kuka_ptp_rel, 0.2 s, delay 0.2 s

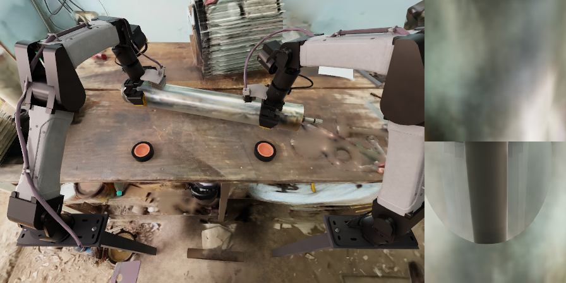R joints 29 123 96 -58 -5 -47, 368 -174 52, 3 13 -99, 97 -23 0, 91. L joints -14 146 134 -79 13 90, 466 248 50, -6 -20 -98, -97 23 1, 91. Camera -82 2 565, 55 1 -84, 1 -100 -1

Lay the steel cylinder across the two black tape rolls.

R: PTP_REL {A1 0.03, A2 0.32, A3 -0.14, A4 -0.06, A5 0.00, A6 0.12}
R: GRIP(70.4)
L: PTP_REL {A1 -0.02, A2 0.44, A3 -0.33, A4 -0.01, A5 0.18, A6 0.04}
L: GRIP(70.9)
